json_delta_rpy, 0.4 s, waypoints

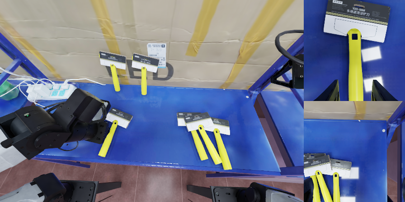R 278 -348 306, 49 1 -87, 1 -100 0, 98. L 205 192 98, 34 -8 -94, -20 -98 1, 37. Camera 55 1 550, 52 3 -85, 3 -100 -1

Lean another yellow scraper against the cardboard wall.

{"right": {"position": {"x": -0.1, "y": 0.1, "z": 0.0}}, "left": {"position": {"x": 6.6, "y": -3.8, "z": -85.2}, "rotation": {"roll": 4.1, "pitch": 18.4, "yaw": 1.5}, "grip": 0.36}}
